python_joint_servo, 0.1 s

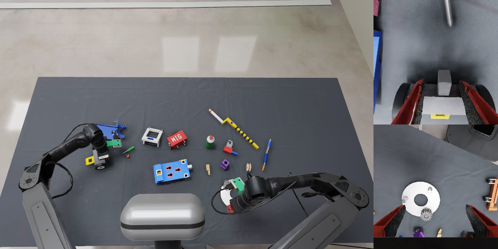R joints 41 119 -22 1 -90 77, 212 -265 196, -4 1 -100, -36 93 2, 98. L joints -24 143 -97 14 78 29, 497 329 42, -1 3 -100, -97 -25 0, 40. Camera 65 -30 1208, 45 -3 -89, -3 -100 2
right.servo_j([0.709, 2.075, -0.393, 0.010, -1.579, 1.337])
right.gripper.move(0.098)
left.servo_j([-0.423, 2.491, -1.698, 0.245, 1.362, 0.510])
left.gripper.move(0.040)

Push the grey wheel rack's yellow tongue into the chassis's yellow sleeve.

left.servo_j([-0.400, 2.501, -1.715, 0.259, 1.347, 0.513])
